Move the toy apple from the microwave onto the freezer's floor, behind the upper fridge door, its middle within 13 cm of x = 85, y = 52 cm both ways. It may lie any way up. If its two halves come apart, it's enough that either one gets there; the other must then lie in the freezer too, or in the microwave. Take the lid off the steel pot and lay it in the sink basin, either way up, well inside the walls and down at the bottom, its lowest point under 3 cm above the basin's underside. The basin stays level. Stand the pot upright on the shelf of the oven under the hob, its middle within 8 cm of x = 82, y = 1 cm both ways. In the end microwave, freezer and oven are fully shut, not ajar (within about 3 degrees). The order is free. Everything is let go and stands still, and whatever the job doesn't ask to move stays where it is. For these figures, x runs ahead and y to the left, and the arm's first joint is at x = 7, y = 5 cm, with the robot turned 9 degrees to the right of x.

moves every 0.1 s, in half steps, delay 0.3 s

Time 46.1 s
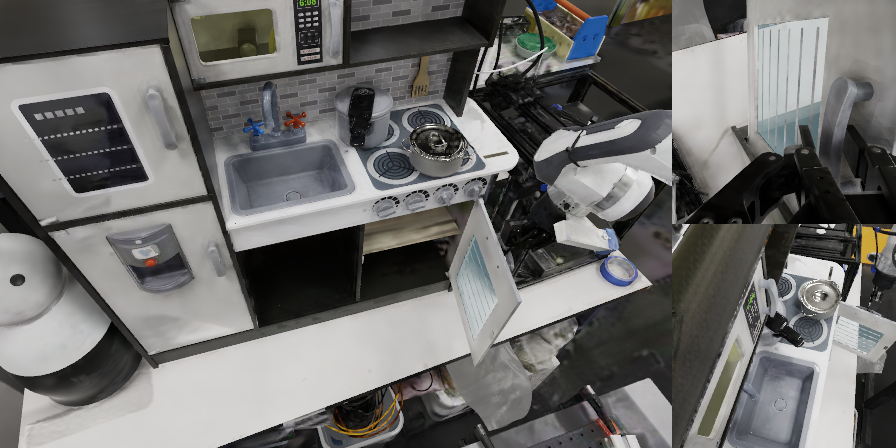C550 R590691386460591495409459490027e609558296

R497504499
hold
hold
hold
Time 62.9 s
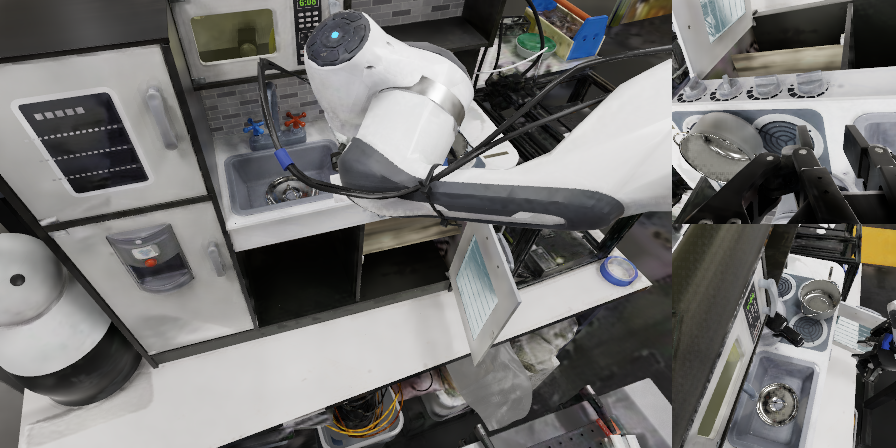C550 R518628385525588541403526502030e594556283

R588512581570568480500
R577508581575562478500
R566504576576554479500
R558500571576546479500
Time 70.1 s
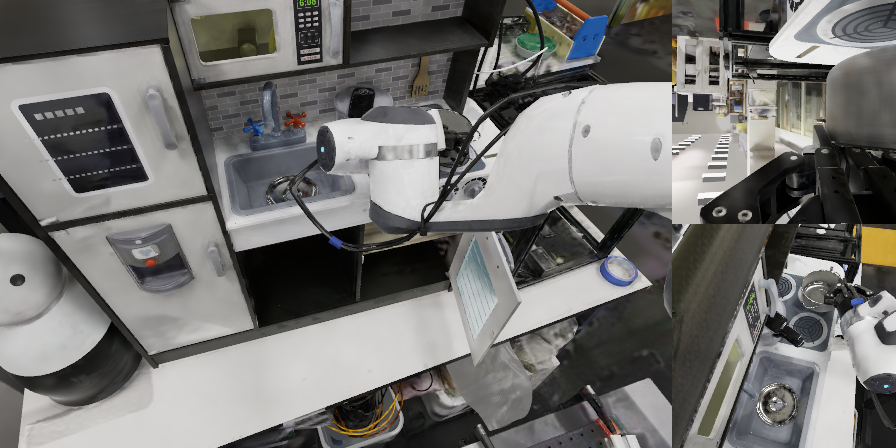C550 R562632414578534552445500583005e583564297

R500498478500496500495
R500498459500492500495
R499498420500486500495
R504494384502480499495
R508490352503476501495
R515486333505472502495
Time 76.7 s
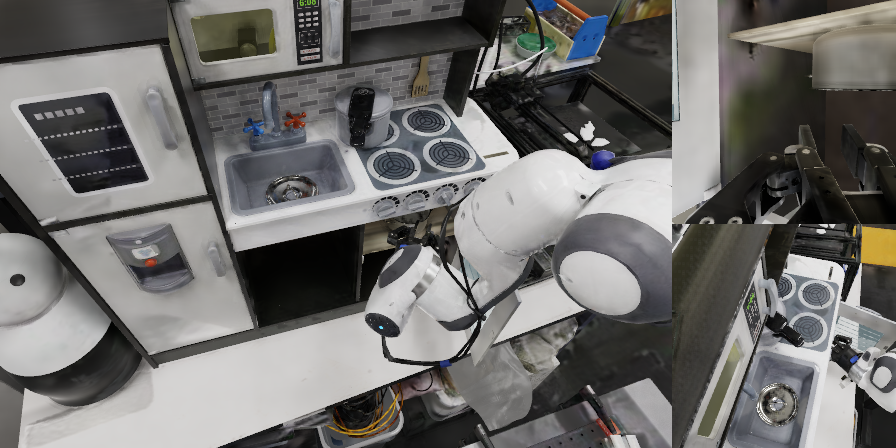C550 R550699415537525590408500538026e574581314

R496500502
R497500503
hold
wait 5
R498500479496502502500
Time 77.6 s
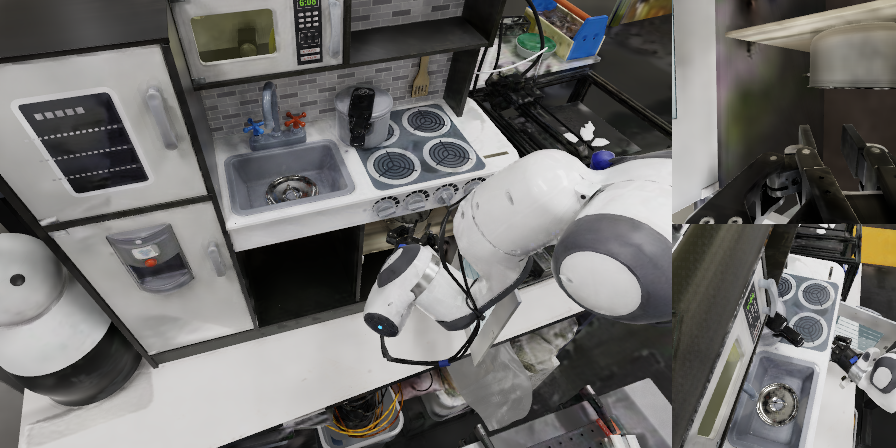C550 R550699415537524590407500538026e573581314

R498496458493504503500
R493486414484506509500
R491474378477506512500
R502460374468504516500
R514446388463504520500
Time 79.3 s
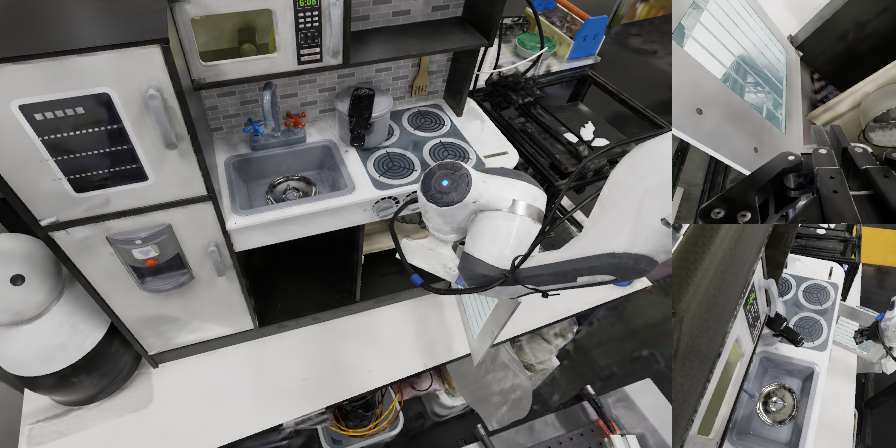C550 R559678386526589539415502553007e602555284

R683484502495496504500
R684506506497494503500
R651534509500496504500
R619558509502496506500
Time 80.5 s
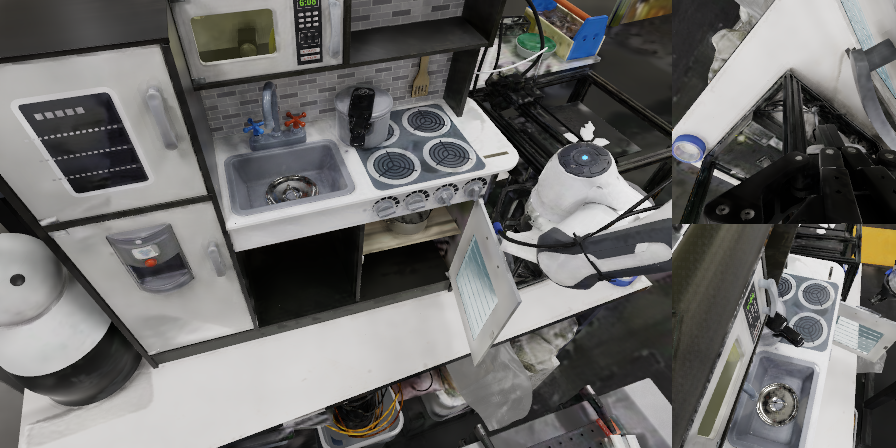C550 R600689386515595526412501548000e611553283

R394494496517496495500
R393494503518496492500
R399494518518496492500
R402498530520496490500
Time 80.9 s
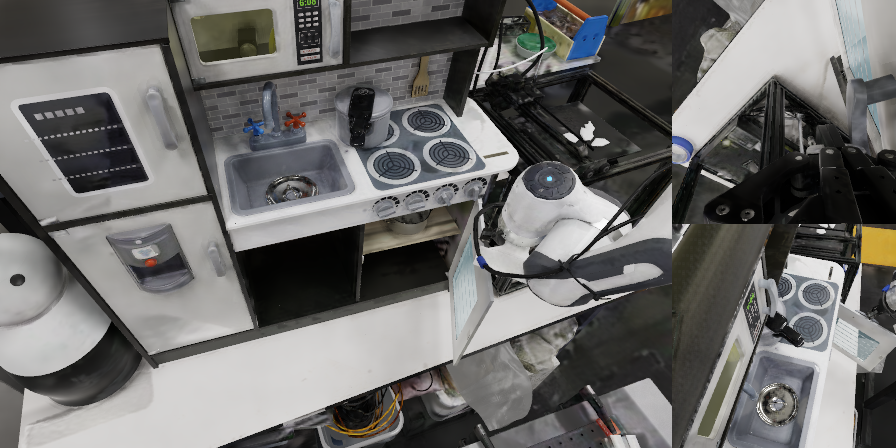C550 R587691384516594530411501546000e609554285

R412502543518496491500
R417506550516496491500
R424508557517496493500
R427508565517496493500
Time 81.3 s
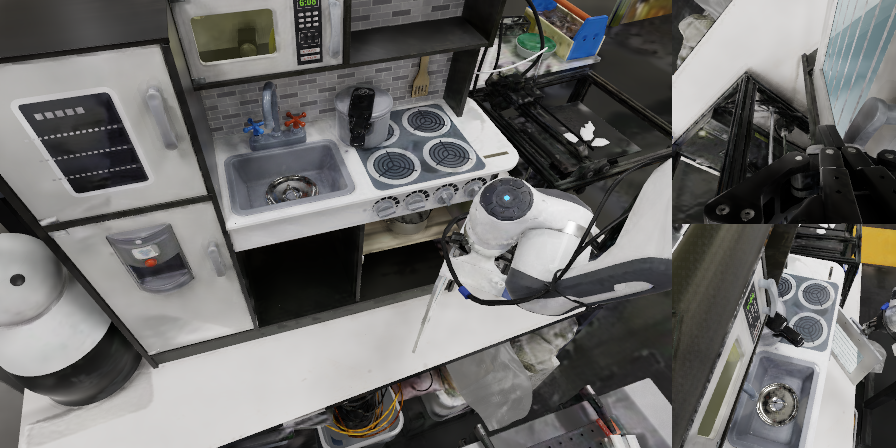C550 R572690384518591538410500543000e605555286

R438508565517498493500
R444506564515498494500
R455506560513498495500
R462506555511500495500
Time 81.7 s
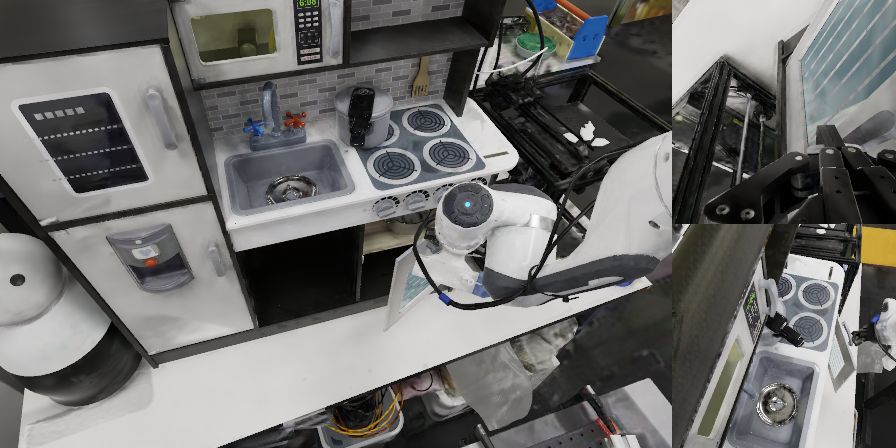C550 R560690390520587545408500540000e600557292

R472504548512500497500
R480504545510500498500
R488504533508500499500
R493504525508502499500
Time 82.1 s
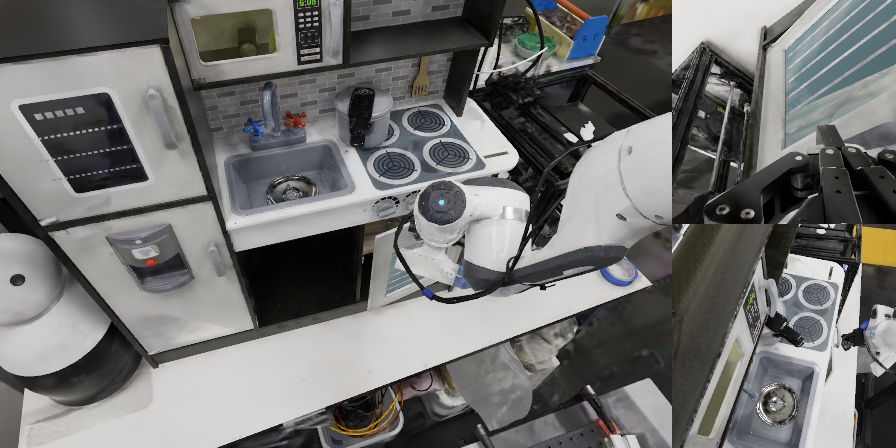C550 R553690396521585548407501538000e596560297

R497502519507502497500
R499502513506502498500
R499502513506502498500
R498502512506502500500
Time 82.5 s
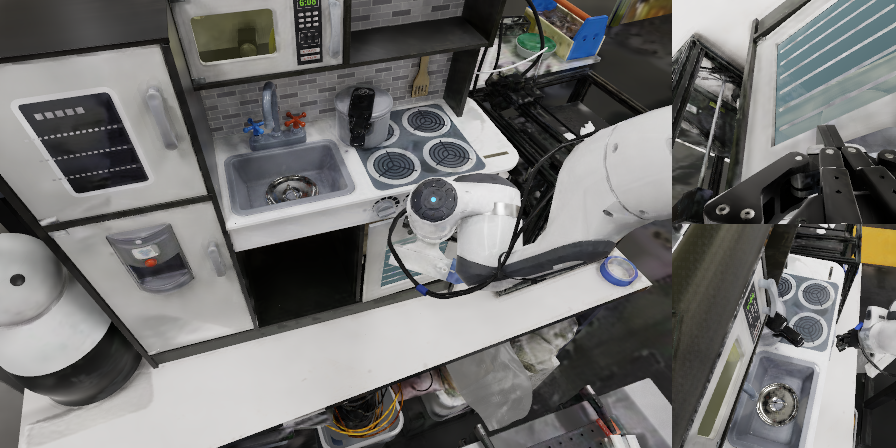C550 R551690400520585549407501537000e595561299

R500502511
R499502507
R500502504
hold
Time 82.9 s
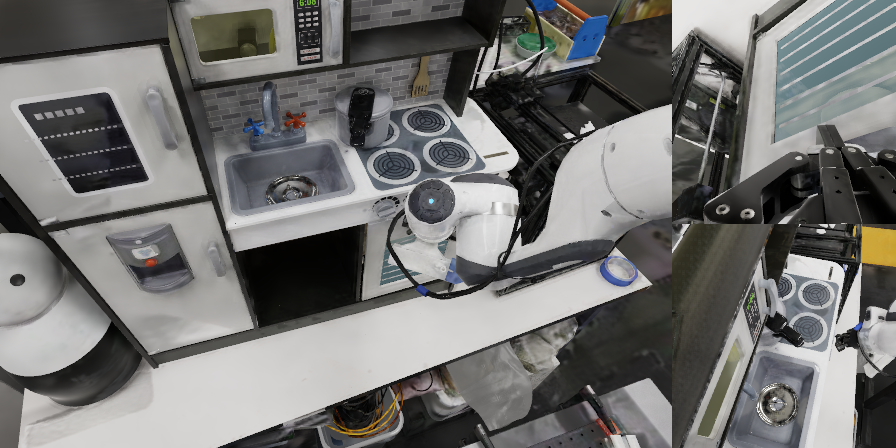C550 R551690400521583551407501538000e594561300

hold
hold
hold
hold
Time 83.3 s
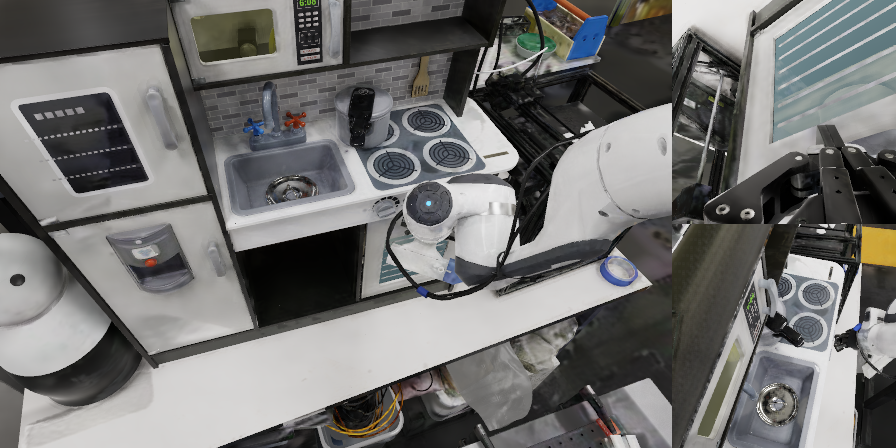C550 R551691401522583552408500538000e594562300

hold
hold
hold
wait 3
R501490487
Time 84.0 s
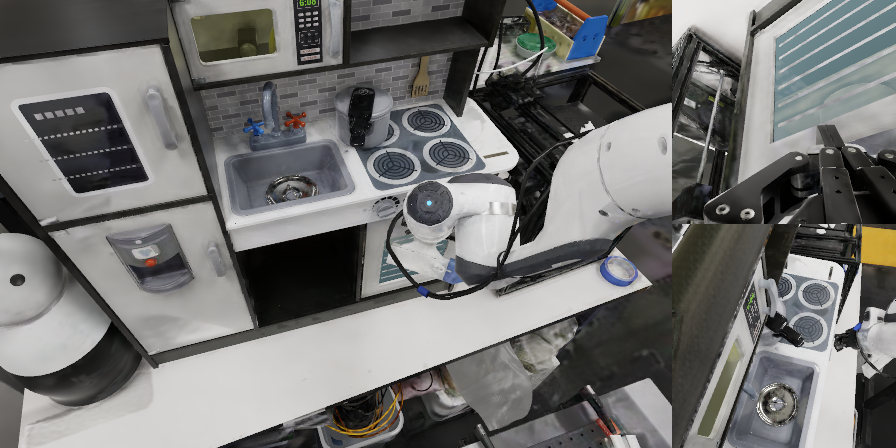C550 R551691401522583552408500538000e594562300

R500480474
R510470440
R522460407
R520436397501494497500
R514412399503488497500
R490372424510476494500
R470342448513464490500
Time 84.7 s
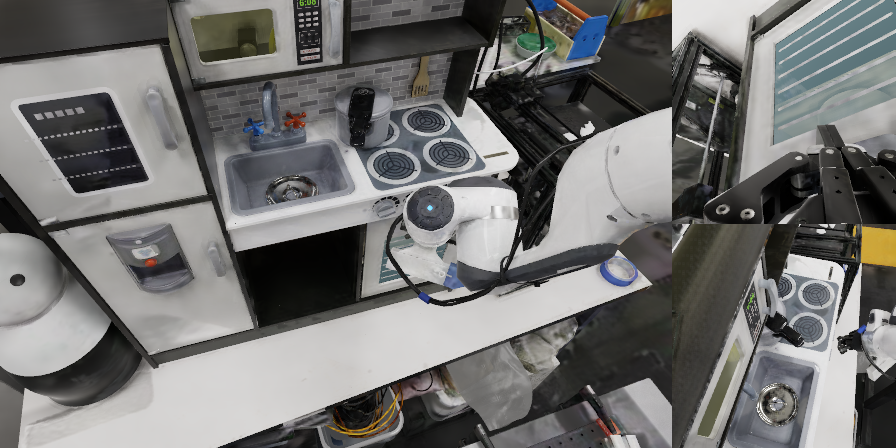C550 R550689396521583552407500537000e596560296

R454324463517458489500
R446316468518458491500
R442320470518460491500
R439324473518462492500
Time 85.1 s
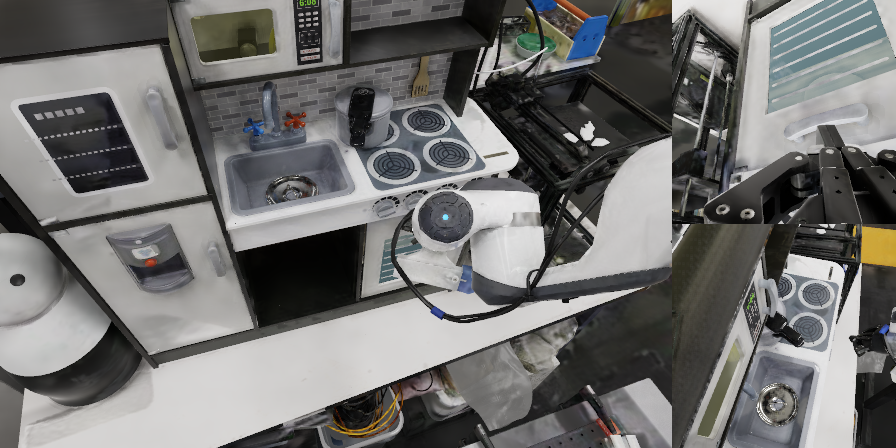C550 R546672389515579560403500525000e602554282

R434328482518464492500
R428328493519466494500
R420330505518470497514
R414334516518472497510
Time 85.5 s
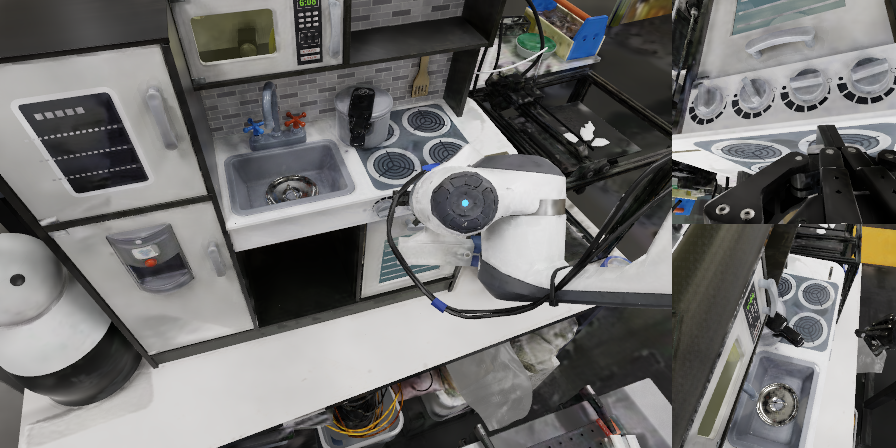C550 R536644388505569572400503504000e609552268

R407340527517476499523
R402344536516478502511
R395348545513480505525
R388356555511480506515
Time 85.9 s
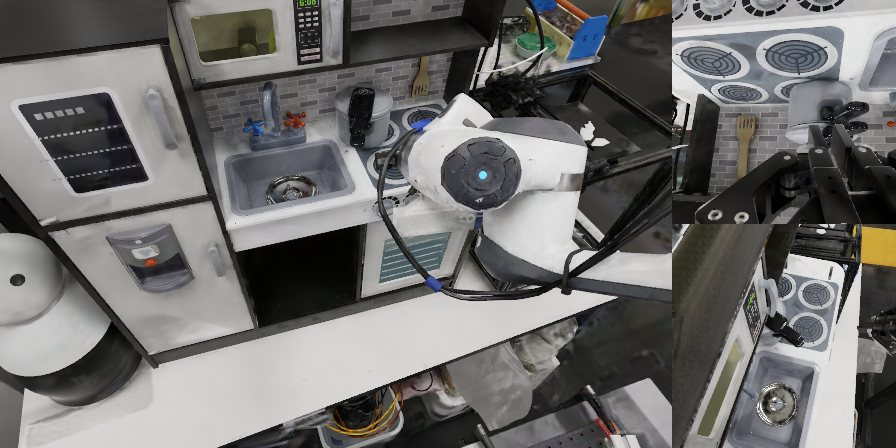C550 R525617390493559581401505488011e613552262

R385364563510482509525
R383372568511484511514
R396406578506486508517
R410436587503488507507
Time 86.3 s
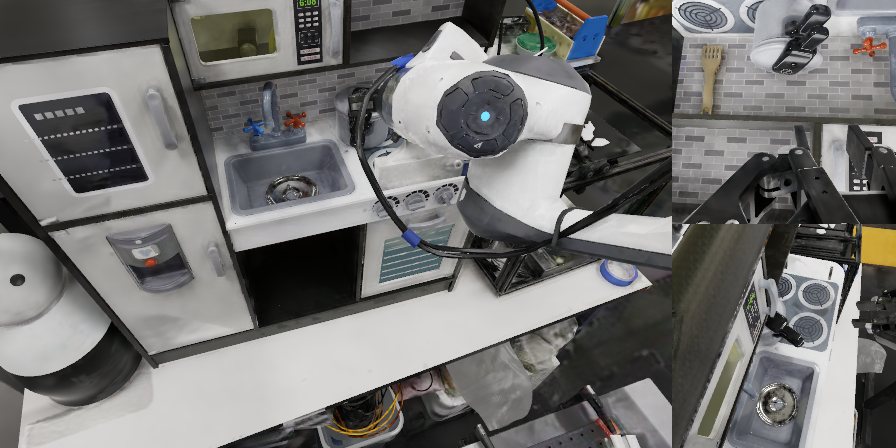C550 R514595394485550585402504481034e612552264

R432484602500492504505
R450518614497492503500
R463536610496492502500
R472536600498492501500
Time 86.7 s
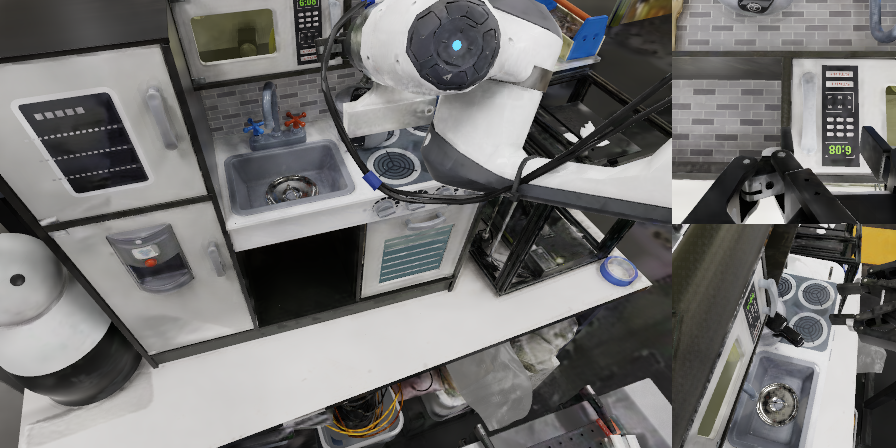C550 R500577405479543588403501476053e604553274

R477530585498494501500
R479520574500494500500
R480514562500494500500
R480510556500492500500
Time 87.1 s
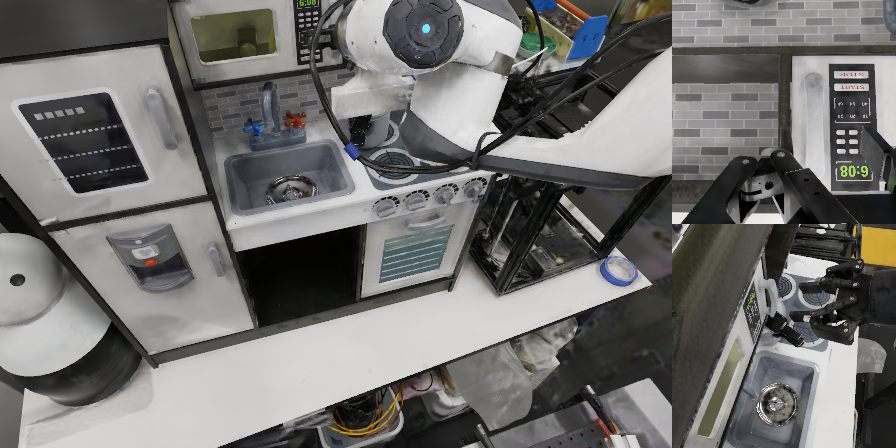C550 R497583420478544587403500476054e597556285

R482504540500492500500
R485500526500492500500
R485496515500494500500
R486494508500494500500
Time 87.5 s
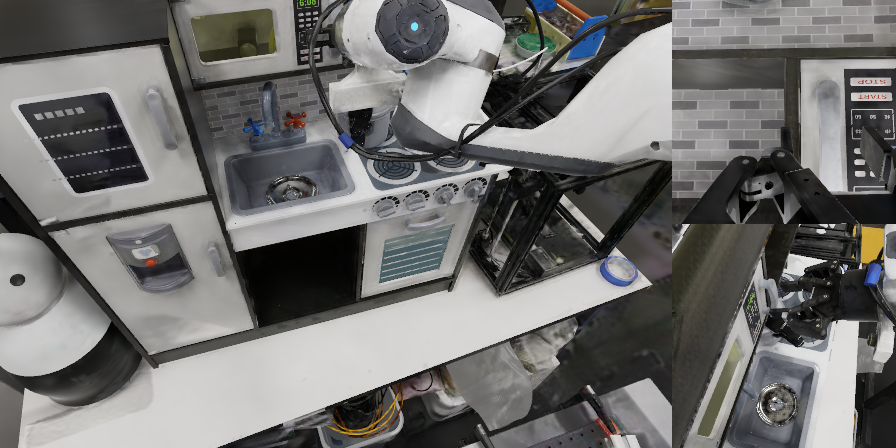C550 R497586428478544587403500476054e594558291

R487494505500494500500
R487496505499494498500
R489498505
R489500505
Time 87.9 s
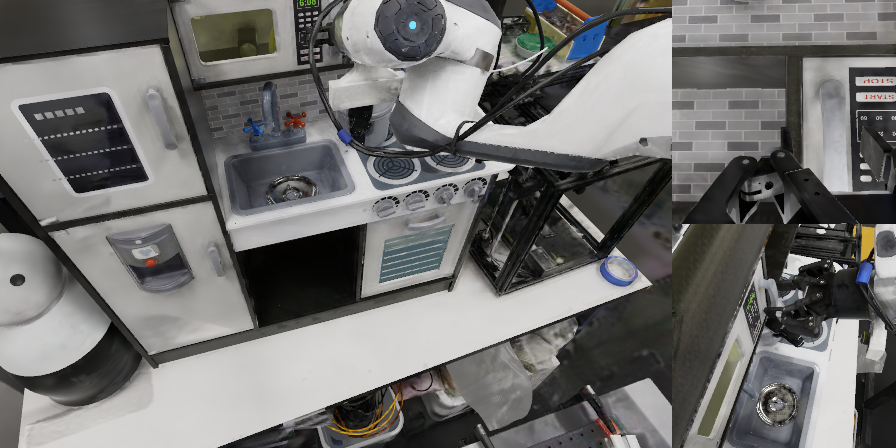C550 R496587430478543587403500476054e593559293

R492502501
R493502499
R497502497
hold
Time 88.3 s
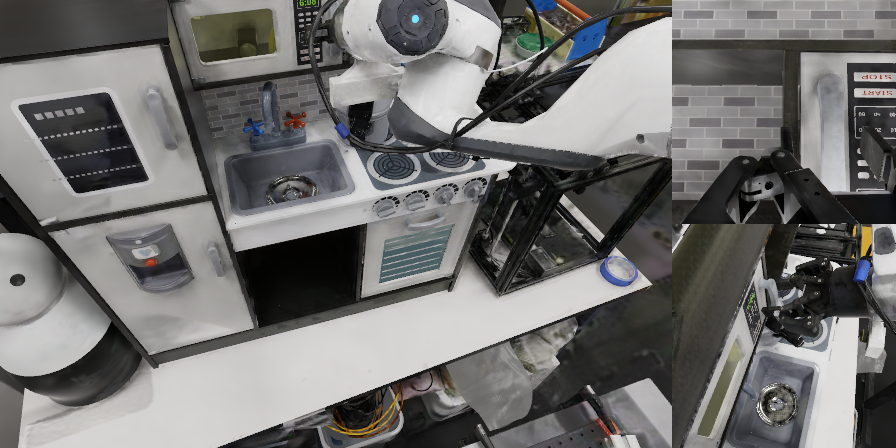C550 R495586431476544587404501473054e592560294

hold
R504498498
R504498498
hold
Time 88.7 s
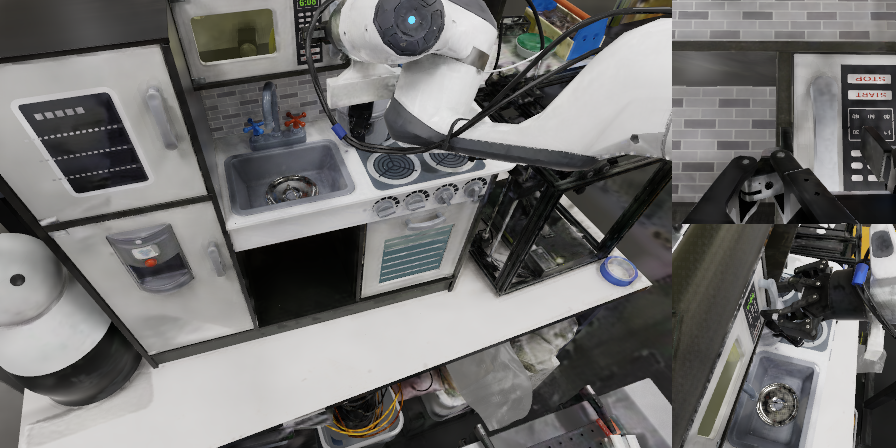C550 R494586431476544587404500473054e592560294

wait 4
R504500498500500500460
R504500498500500500460
R504500498500500500460
R504500498500500500462
R504500498500500500478
R498500496500500500484
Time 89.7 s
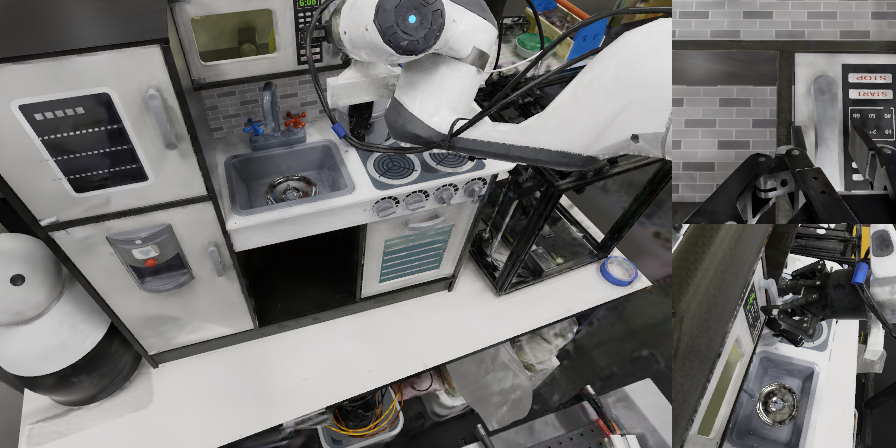C550 R494586431476544587404500473030e592560294

R498500496500500500484
R498500496500500500484
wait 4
R502500478501502502490
R506500456501504502490
R507500432503508501490
R510500414503512501490
R506500400503514501490
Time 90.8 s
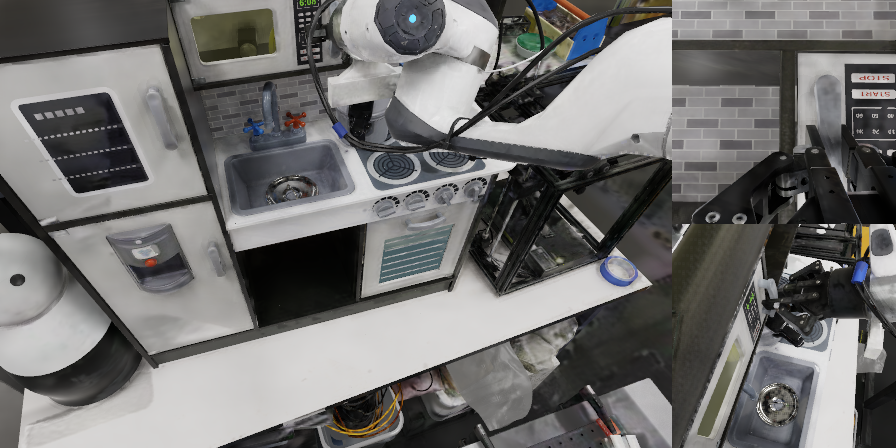C550 R495586431476544587404500473016e592560294

R503500397504514500490
R498498397505512502490
R494498401505512502490
R489498405507512501490
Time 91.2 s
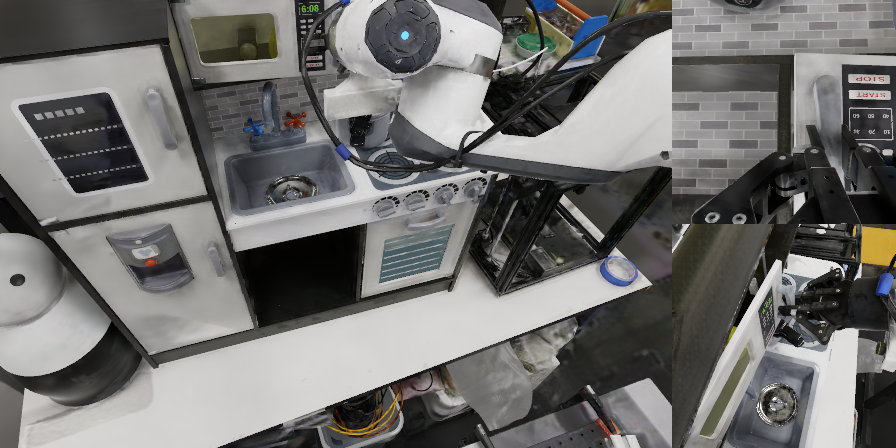C550 R496586421482544588402501479017e595557288

R486498408507512501490
R481498413507512501490
R478498416507512501490
R475498419509512501490
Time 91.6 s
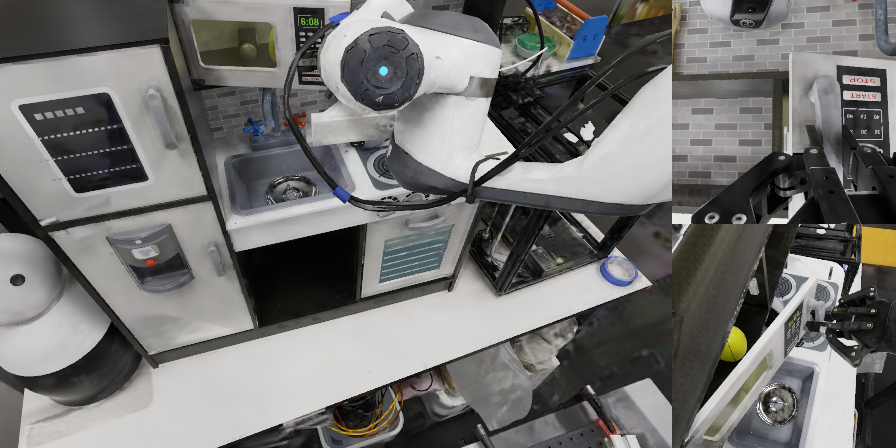C550 R495586407488543589401500486018e598555280

R472498421509512501490
R469498424509514501490
R468498427509516501490
R466498434509520501490
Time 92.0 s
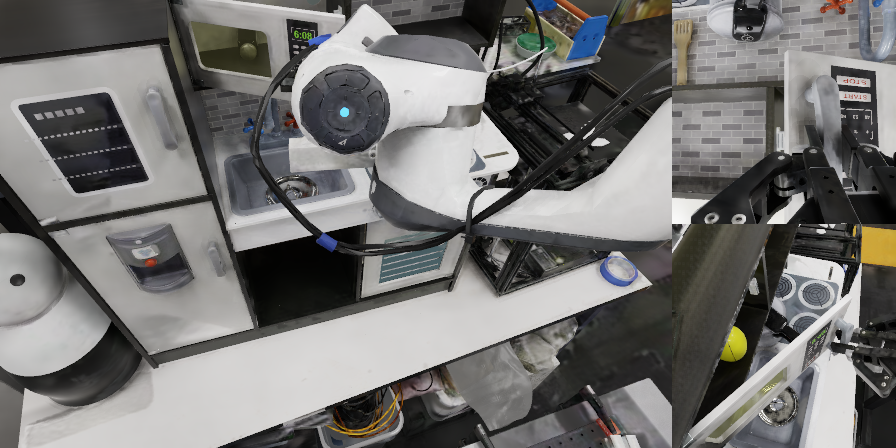C550 R491586395493543590400500492018e598554276

R467498442509524501490
R468498448509528501490
R463498448509528501490
R459498448509528501490
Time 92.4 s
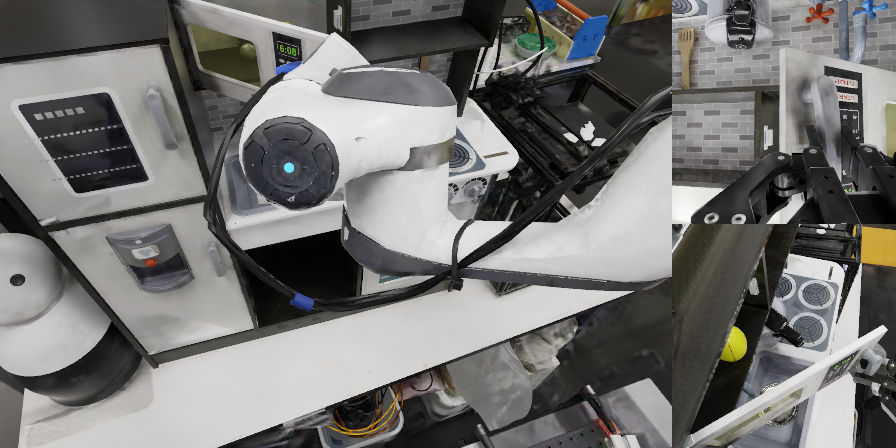C550 R484586382497541591400500497018e595554275

R454498447508528499490
R450498447508528499490
R446498447506528500490
R442498448506528500490
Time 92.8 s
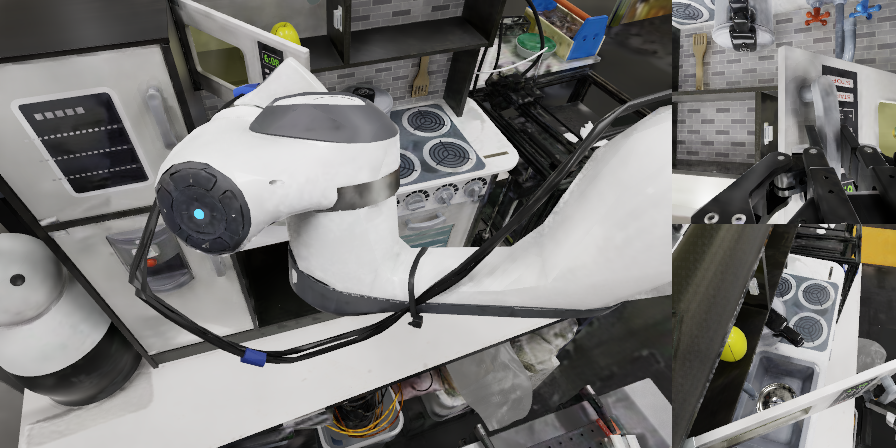C550 R479586375505539592400500505018e589556277

R441498451506526500490
R448498459506522500490
R458498466504518500490
R473498477503514501490
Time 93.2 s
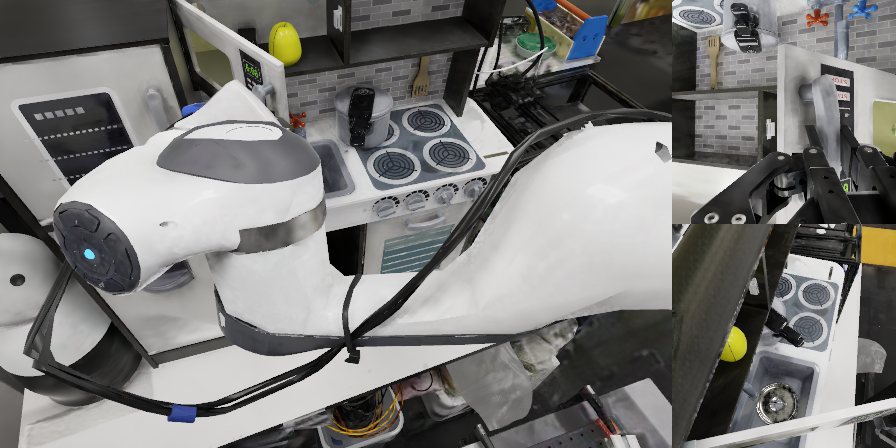C550 R470586367516536592401501517018e576562280

R485498485503510501490
R492498490503508501490
R496498491502506499490
R497498493502506499514
